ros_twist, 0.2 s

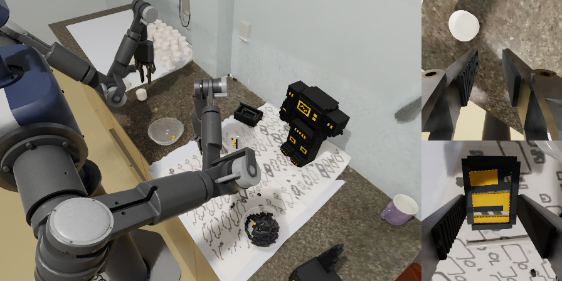R 496 -33 45, 11 1 -99, 59 -81 6, 53. L 453 416 141, -8 3 -100, 66 -75 -7, 26. Camera 83 -656 933, 38 55 -74, 83 -56 0

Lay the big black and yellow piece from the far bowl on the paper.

right_twist: {linear: {x: 0.006, y: -0.002, z: -0.051}, angular: {x: 0.00, y: 0.00, z: 0.00}}
right_gripper: {position: 0.047}
left_twist: {linear: {x: 0.000, y: 0.000, z: 0.000}, angular: {x: 0.00, y: 0.00, z: 0.00}}
left_gripper: {position: 0.029}
